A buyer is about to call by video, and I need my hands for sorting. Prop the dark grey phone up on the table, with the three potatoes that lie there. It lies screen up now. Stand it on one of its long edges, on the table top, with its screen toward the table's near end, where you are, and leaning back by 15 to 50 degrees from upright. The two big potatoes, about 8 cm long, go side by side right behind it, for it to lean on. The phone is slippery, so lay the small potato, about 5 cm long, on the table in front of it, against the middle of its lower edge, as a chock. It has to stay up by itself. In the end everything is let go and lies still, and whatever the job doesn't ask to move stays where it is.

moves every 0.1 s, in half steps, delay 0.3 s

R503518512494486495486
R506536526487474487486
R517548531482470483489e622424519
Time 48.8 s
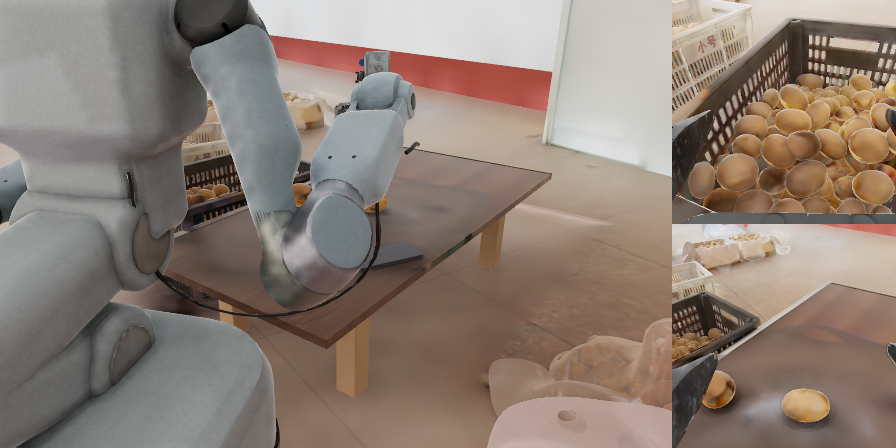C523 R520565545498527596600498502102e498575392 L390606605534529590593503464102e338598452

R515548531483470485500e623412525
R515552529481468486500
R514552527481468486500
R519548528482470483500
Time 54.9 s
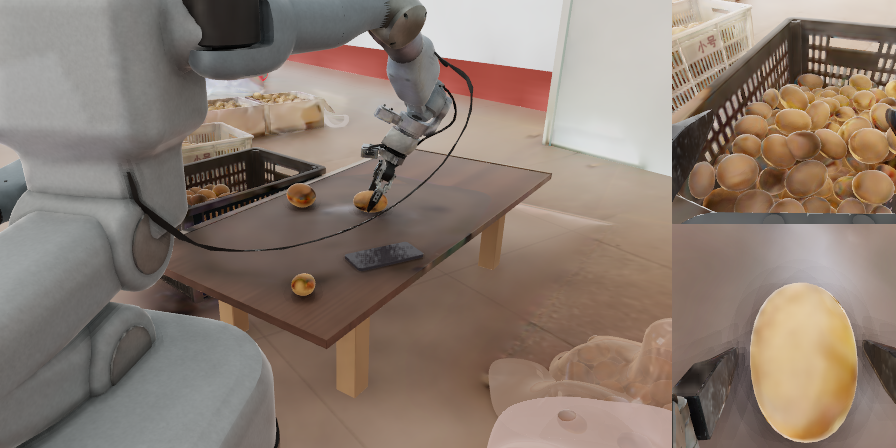C523 R522630578458591501502500600059e528513507 L390606605534529590593503464102e338598452

R500500498500500500460
R500500498500500500460
R500476498500504500490
R502452500500508500490
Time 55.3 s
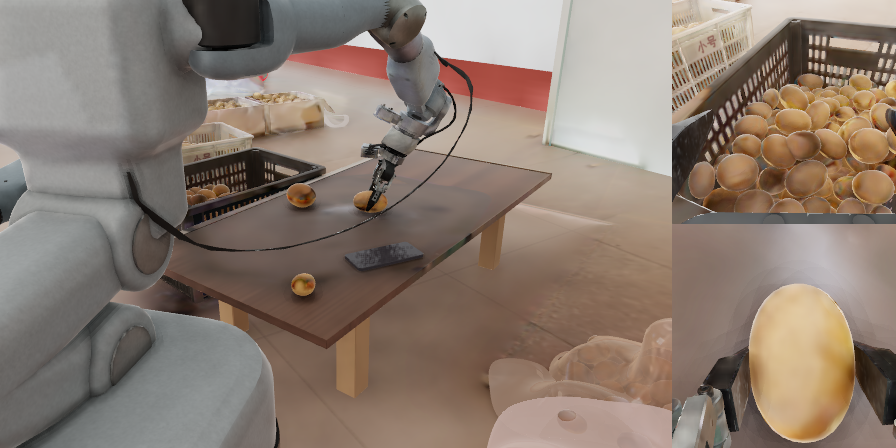C523 R522630578458591501502500600058e528512507 L390606605534529590593503464102e338598452

R494452505502522500490
R484468503502534500490
R475484494498538500490
R473488494498536502490
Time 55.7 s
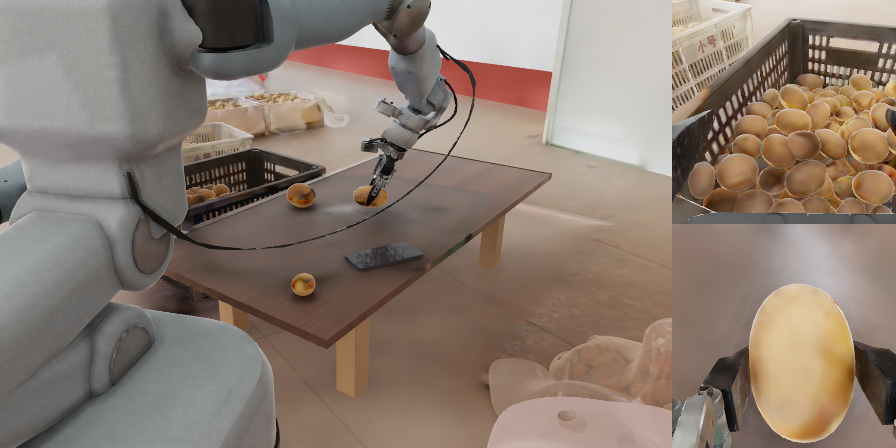C523 R523624579459591505511499599058e530507504 L390606605534529590593503464102e338598452

R474490496500536502490
R478492496500538500490
R476492496500538500490
R474492496502536502490e524488456
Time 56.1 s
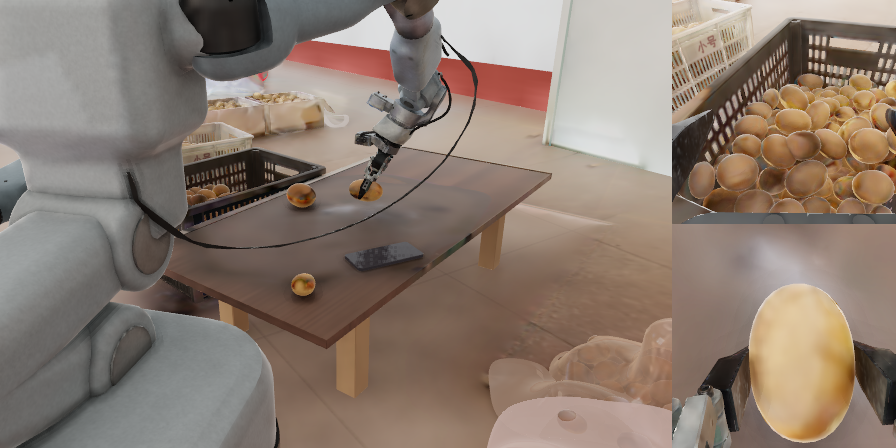C523 R519623578461591514535500594058e534500497 L390606605534529590593503464102e338598452

R476494496500536502490e524494458
R474492498500536502490
R472490502502536502490
R474492500502538502490
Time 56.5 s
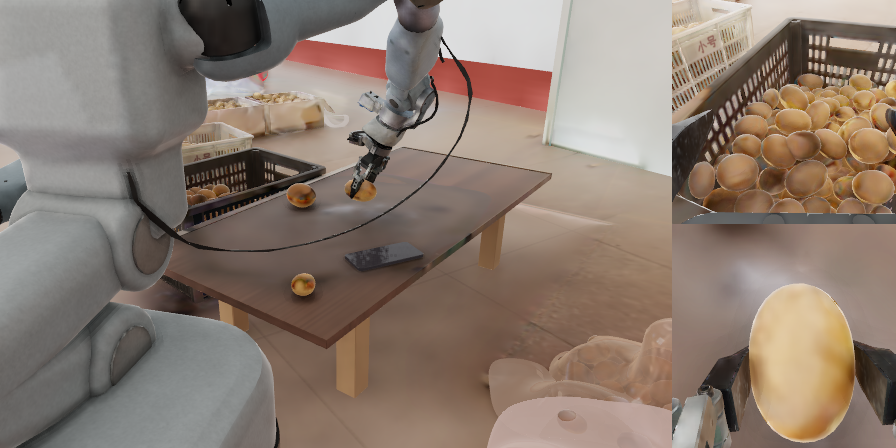C523 R516623577468591526563500578058e539496489 L390606605534529590593503464102e338598452

R476494498500538500490
R474492498500536500490
R474492498502536502490
R476494498502536502490
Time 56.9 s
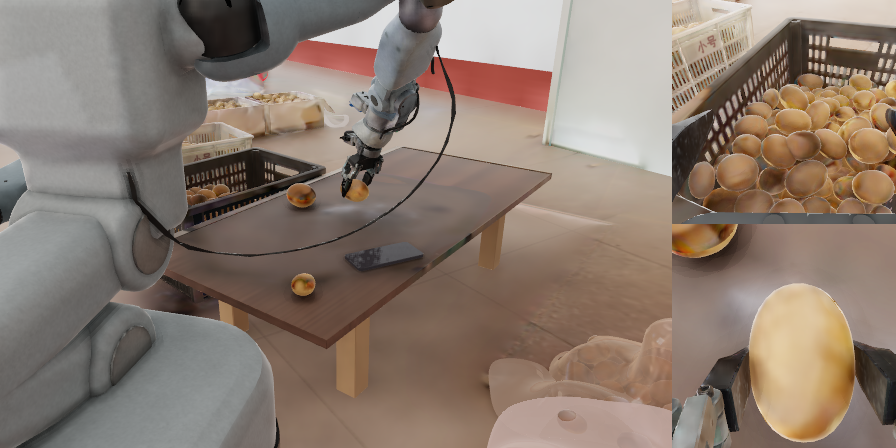C523 R512622578477591534583500556058e542496483 L390606605534529590593503464102e338598452

R476496496500536502490e498494502
R474496496500536500490e493490511
R478494500500534498490
R476494500500534500490
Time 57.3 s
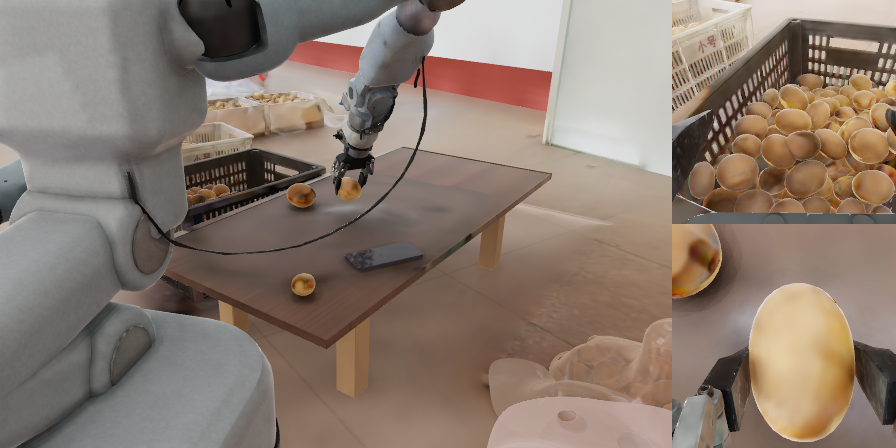C523 R508621577487591540595501531058e543497481 L390606605534529590593503464102e338598452

R474496500502536500490
R474498498502536500490
R472498498500536502490
R474498500500536500490
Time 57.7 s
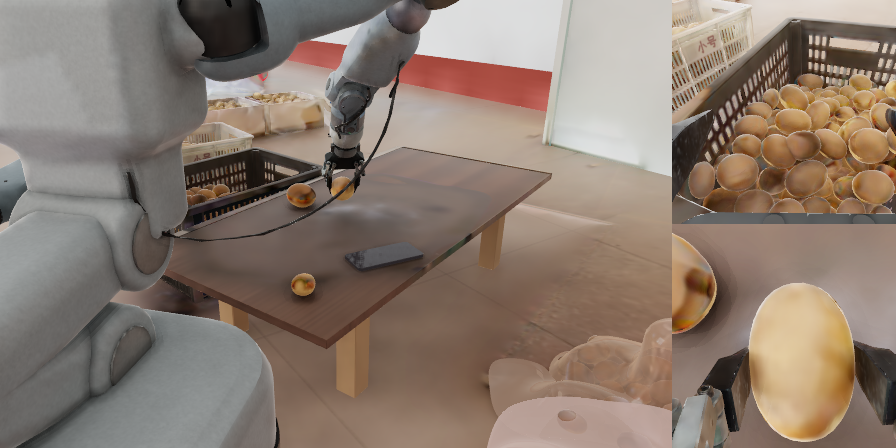C523 R506621577499591542600499503058e542497484 L390606605534529590593503464102e338598452

R476500502500536500490
R474502500500534500490
R476506504500536500490
R474508504500536500490
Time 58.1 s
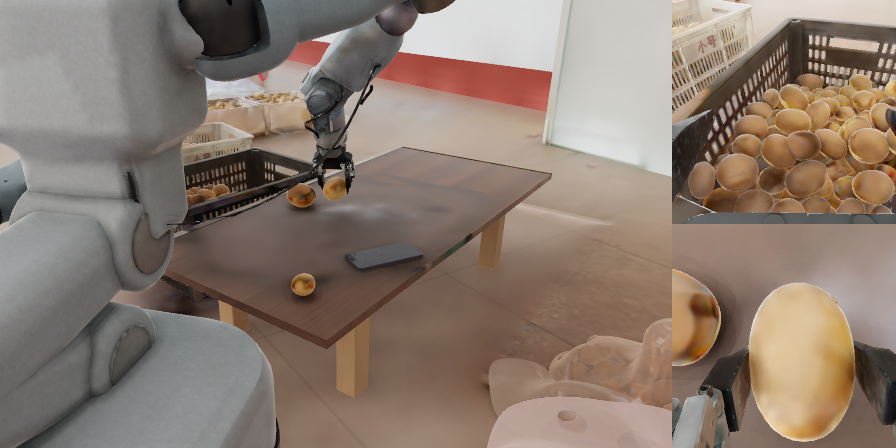C523 R502621577511591540597500475058e539499489 L390606605534529590593503464102e338598452

R487518509502526500490
R495524514502516500490e494540519
R503526510500512500490e501544510
R501514510500506500490
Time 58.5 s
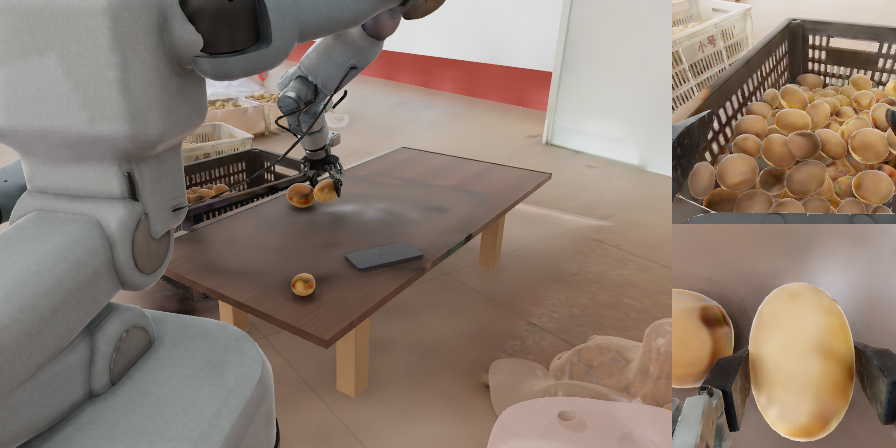C523 R497623577520591537588500453058e536502496 L390606605534529590593503464102e338598452

R505510510
R505510512
R503512510e506528495
R505512510e507532493
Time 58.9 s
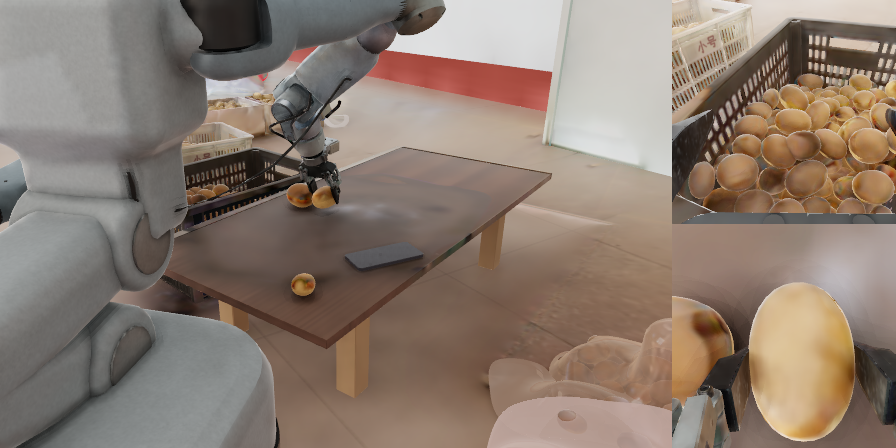C523 R498627578522591535586499448058e535508499 L390606605534529590593503464102e338598452

R504508504
R505506506
R505506508
R505504508
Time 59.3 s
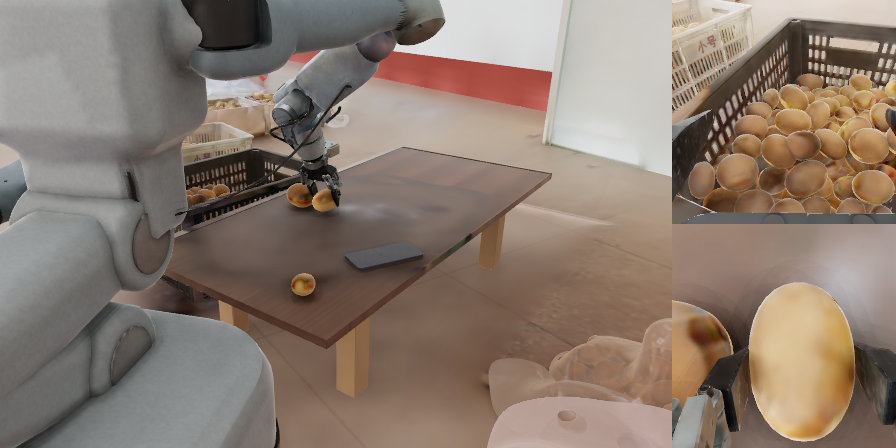C523 R498629579522591535586499449058e535511499 L390606605534529590593503464102e338598452

R503500506e504510496
R503498506e504510496
R502498502
R504498502
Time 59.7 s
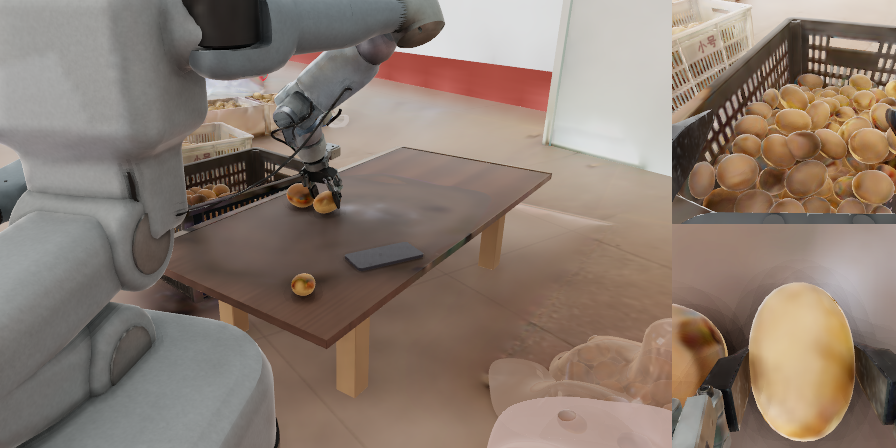C523 R498630580522591536586499449058e535513499 L390606605534529590593503464102e338598452

R504498502
R504498502
hold
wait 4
R500500502500500500514
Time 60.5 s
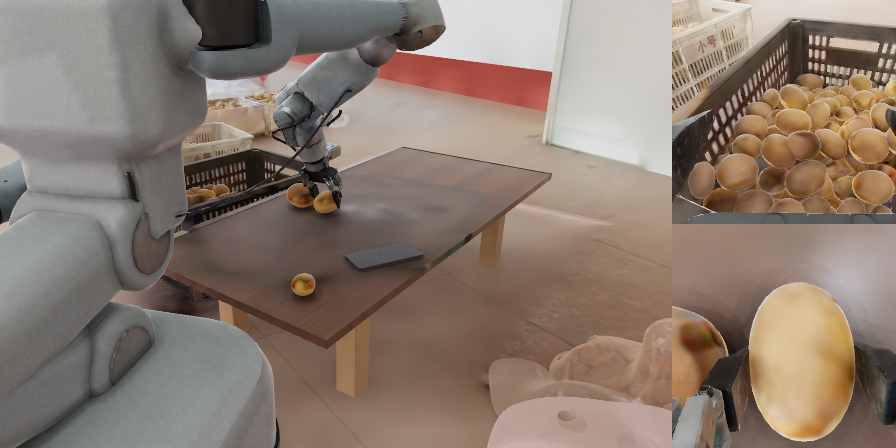C523 R499630580522591535586499448058e536514498 L390606605534529590593503464102e338598452

R500498502500500500508
R495484494500500500507
R491470485
R485458467500492502500
R486456451502484502500e535486445
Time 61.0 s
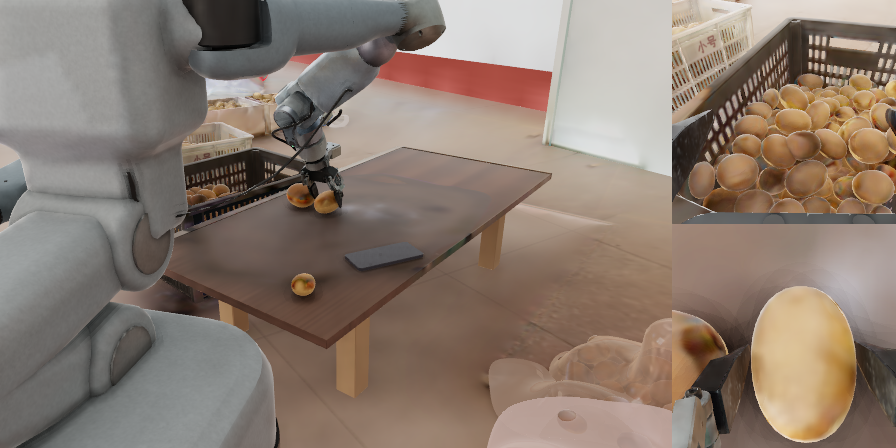C523 R499629580523591536585499448065e537513497 L390606605534529590593503464102e338598452

R488464437502478502500e540488430
R486472429500474502500
R488472427500472502500
R490474427500472502500
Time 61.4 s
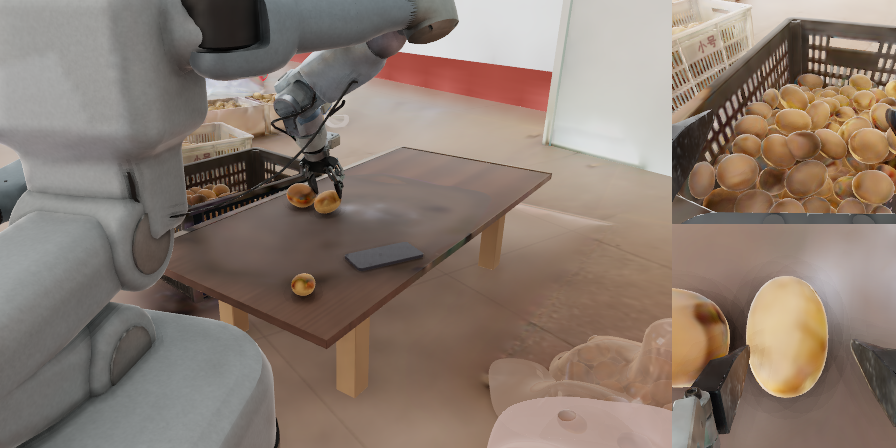C523 R498621572519590539590500456065e542510488 L390606605534529590593503464102e338598452

R487476425500472502500
R487478425500470502500
R487482425500470502500
R489486423500472502500
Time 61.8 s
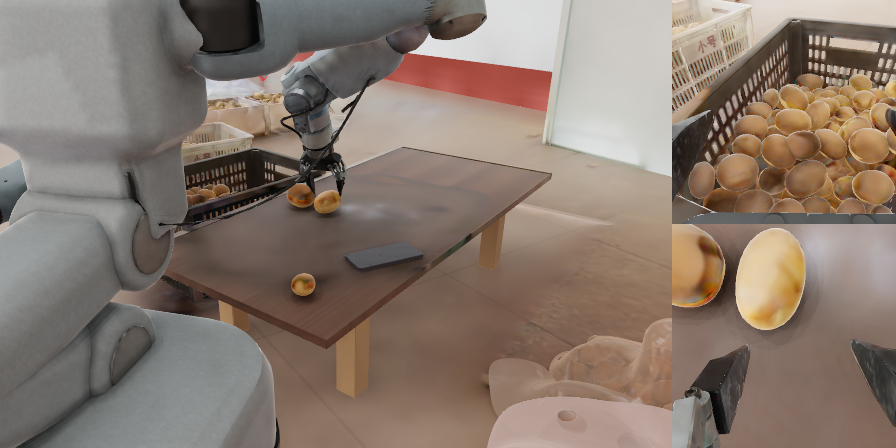C523 R498615559511590543597500475065e548508470 L390606605534529590593503464102e338598452

R487492421500472504500
R487496421500470504500
R489500423500470502500
R489498423500472502500
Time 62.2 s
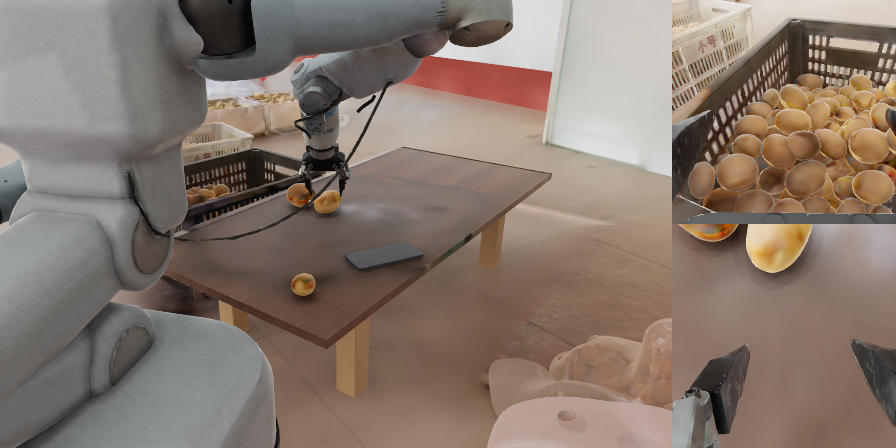C523 R497612544502589545600500496065e552510448 L390606605534529590593503464102e338598452

R487498423500472504500
R487498425500472504500
R491500420498472502500
R492500412498468500500e458462407
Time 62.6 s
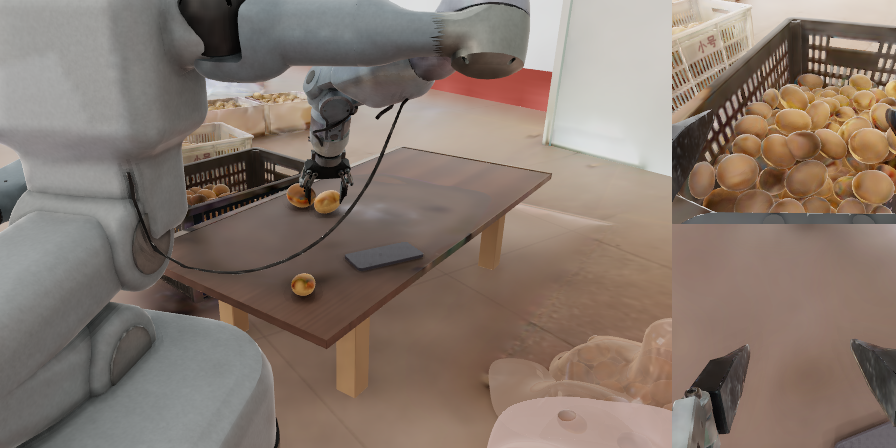C523 R496611530491589546598500518065e549515423 L390606605534529590593503464102e338598452

R494502412498470502500
R491500420498472504500
R493500422498472502500
R493500424500472502500e443494425
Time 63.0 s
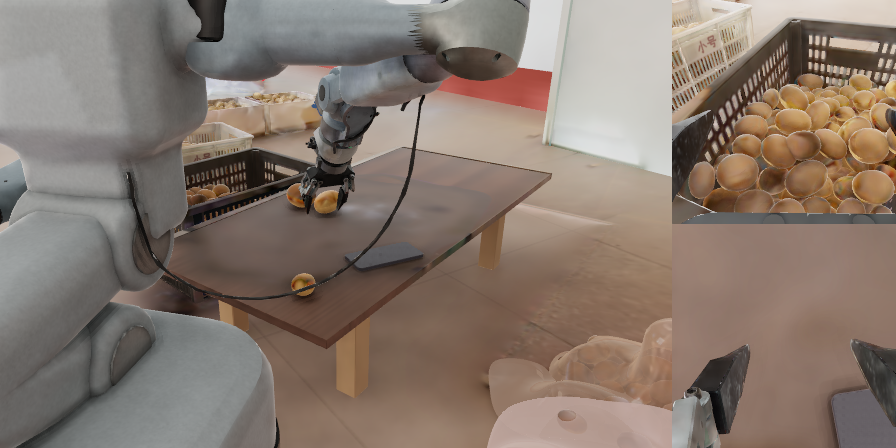C523 R495610515481588543592500539065e540512403 L390606605534529590593503464102e338598452

R493506424500472502500e442502429
R492508430502474504500
R496514428500474502500
R497522424498474502500e456496460
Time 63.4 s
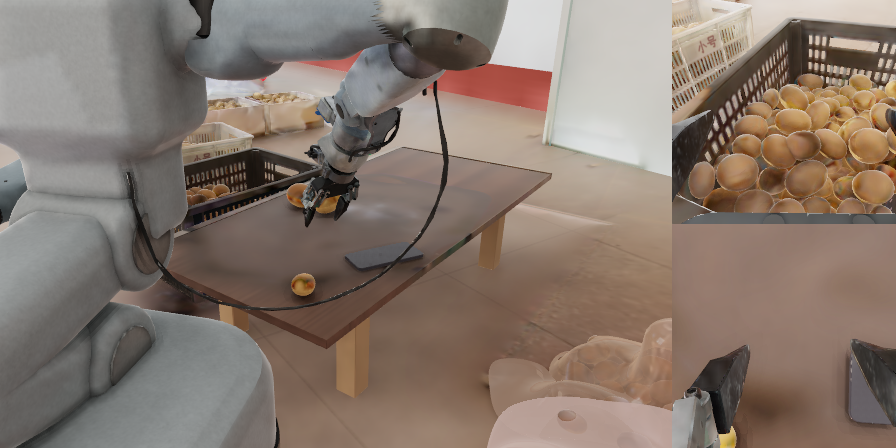C523 R495611499472588539581500558065e530508389 L390606605534529590593503464102e338598452

R498524428498474502500e456510462
R497520442500478502500
R497514460500486502500
R497514462498488502500e472520476
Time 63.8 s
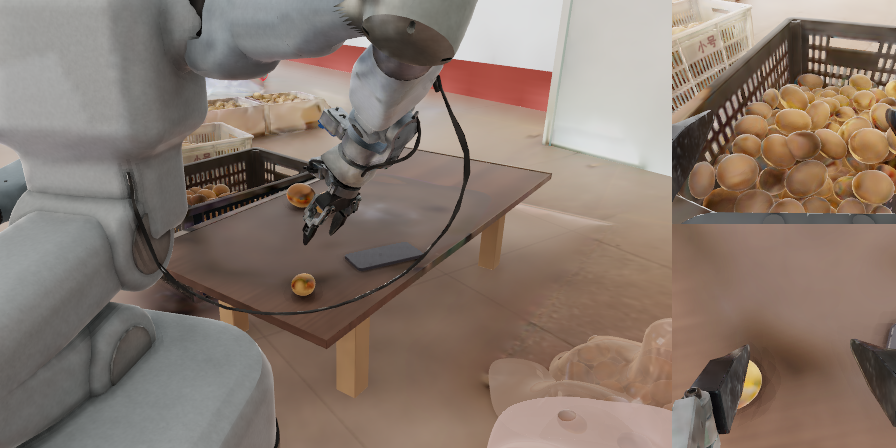C523 R494614485464587533568500574065e522507381 L390606605534529590593503464102e338598452

R497512462498488502500e465534471
R496508476502490502500
R496506482502492502500
R496506482500494502500e477528484
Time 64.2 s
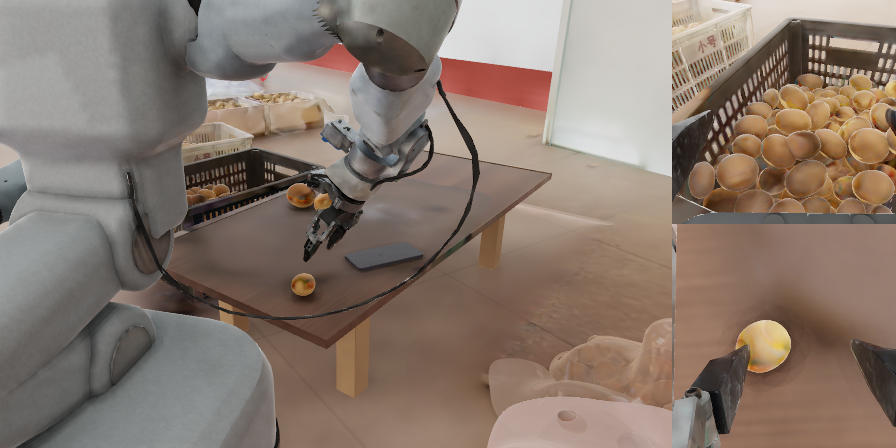C523 R494617477461587529559500580065e516509376 L390606605534529590593503464102e338598452

R496508480498494500500e472534480
R495504488
R495504486500494502500
R495502488
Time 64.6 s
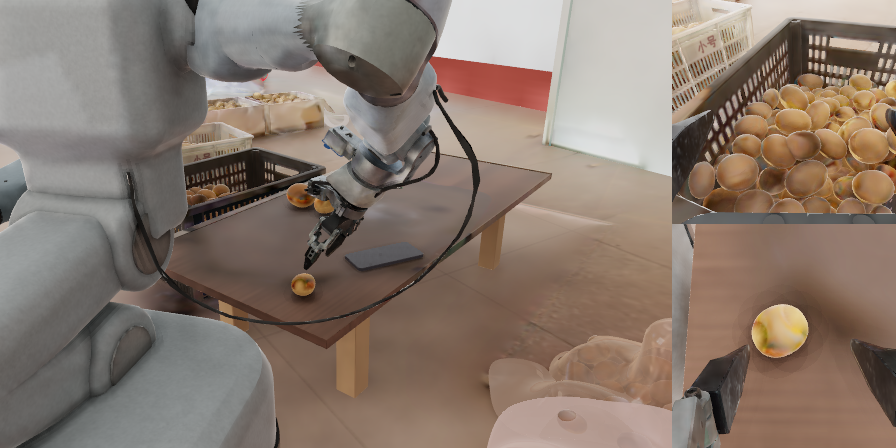C523 R494618473459587527555500583065e512513373 L390606605534529590593503464102e338598452

R497504488e485518491
R497504486500496502500e483522489
R495502494
hold
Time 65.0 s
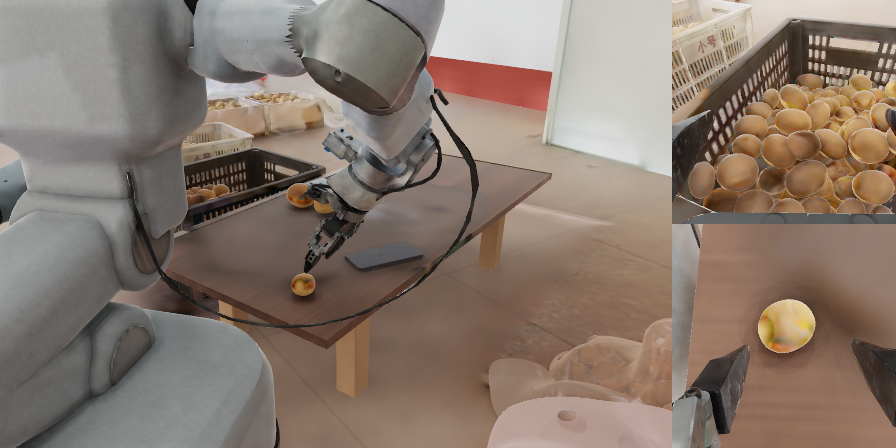C523 R494619472459587526553500585065e510515372 L390606605534529590593503464102e338598452

hold
hold
R486520505498504500507
R477534510498506500507
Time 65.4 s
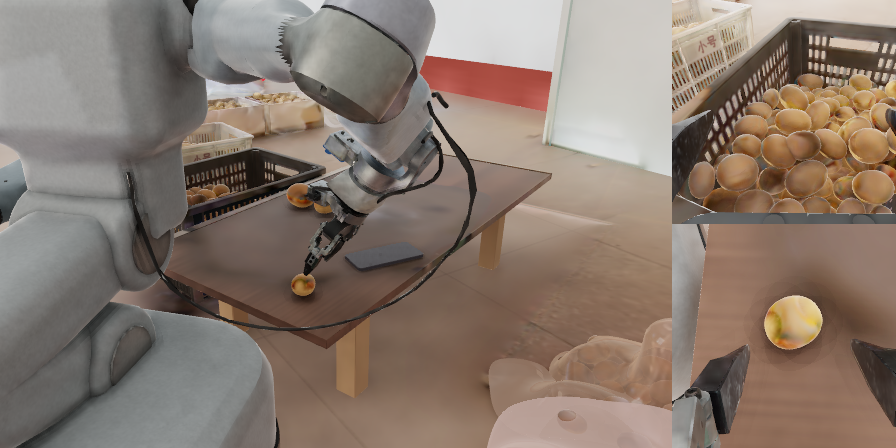C523 R494619471458587526552499585065e509517371 L390606605534529590593503464102e338598452

R477526508500504502505
R479522508
R483522508500504500500
R485522507e504514502
R486514505500502500500
